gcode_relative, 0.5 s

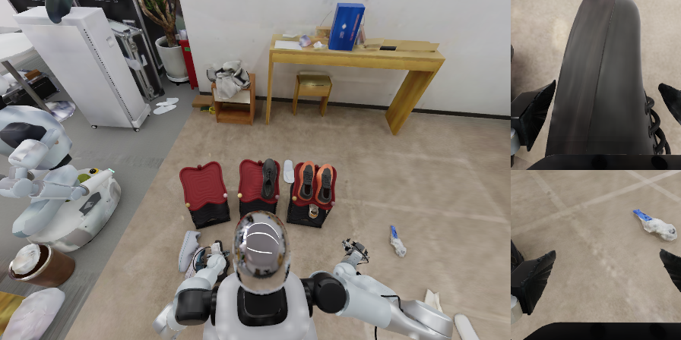R 295 -596 329, 62 -63 -47, -71 -70 0, 93. L 398 242 51, 50 9 -86, 16 -99 -1, 94. Camera -128 24 1557, 64 -4 -77, -7 -100 0

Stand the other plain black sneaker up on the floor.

T1 G91 G1 X0.0 Y0.0 Z0.0 A0.0 B0.0 C0.0 S93.6
T2 G91 G1 X4.3 Y0.4 Z-5.6 A-0.1 B-0.1 C0.1 S44.8
